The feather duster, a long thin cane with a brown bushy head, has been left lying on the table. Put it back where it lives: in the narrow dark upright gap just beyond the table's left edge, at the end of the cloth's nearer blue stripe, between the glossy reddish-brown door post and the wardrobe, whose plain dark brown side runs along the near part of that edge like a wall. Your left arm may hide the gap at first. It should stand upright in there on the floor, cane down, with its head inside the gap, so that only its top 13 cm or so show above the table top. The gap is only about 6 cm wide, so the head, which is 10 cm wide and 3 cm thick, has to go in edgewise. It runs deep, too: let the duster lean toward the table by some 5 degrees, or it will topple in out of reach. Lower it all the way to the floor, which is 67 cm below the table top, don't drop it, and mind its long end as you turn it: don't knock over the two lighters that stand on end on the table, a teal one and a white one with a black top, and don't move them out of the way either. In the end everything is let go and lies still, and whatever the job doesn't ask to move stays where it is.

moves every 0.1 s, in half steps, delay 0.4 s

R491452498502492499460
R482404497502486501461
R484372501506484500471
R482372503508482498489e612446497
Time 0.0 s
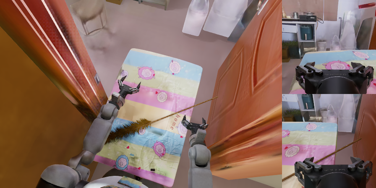C570 R579811333512557581598504482102e564766181 L490811396544528585589496455102e425771247

R482374503508482498500e653416502
R483378499505480494500
R477378499505480496500
R479376498505482496500e608398519
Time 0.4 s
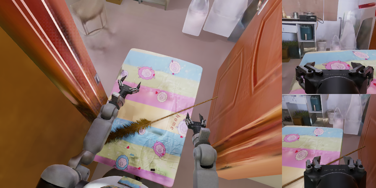C570 R575791332502555583599507493064e575760180 L490811396544528585589496455102e425771247

R479380498505482496500e601390522
R481378499505480494500
R480380498505482496500
R481378499506482498500
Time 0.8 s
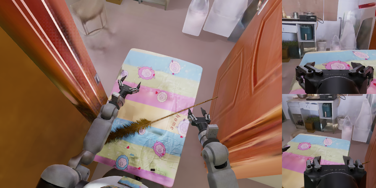C570 R571770332492553584600507505063e597745181 L490811396544528585589496455102e425771247

R480382498506482498500e555388517
R485380498505484496500e546386515
R482382497505484496500
R483380499505482496500
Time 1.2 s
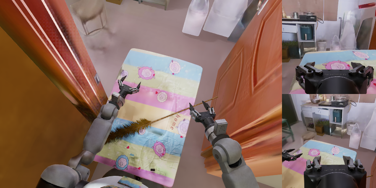C570 R565743331479551583598507520063e614722186 L490811396544528585589496455102e425771247

R485380498505482496500e520392511
R494378502505486496500
R490376501506486498500
R487368500506484498500
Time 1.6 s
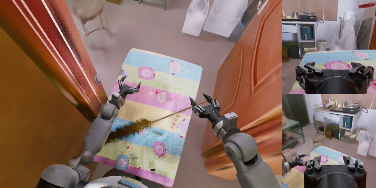C570 R559719330468549581594507534063e622702189 L490811396544528585589496455102e425771247

R487362500506482498500e492386502
R487356500506482498500e486382502
R489354499508484498500e480382502
R492362500508486498500
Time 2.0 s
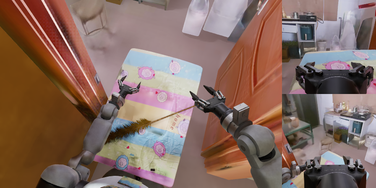C570 R556698329459547578590506544063e624682191 L490811396544528585589496455102e425771247

R490376501506484498500
R489382503504484499500
R489382503504486499500e464410513
R488380502506486498500
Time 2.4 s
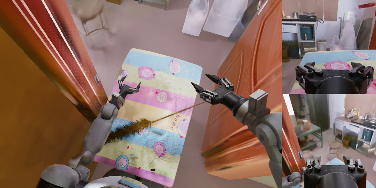C570 R551671328448545573582504557063e621661192 L490811396544528585589496455102e425771247

R489380503506486498500
R487380504504486501500e455422524
R486380502506486498500
R488380502506486498500
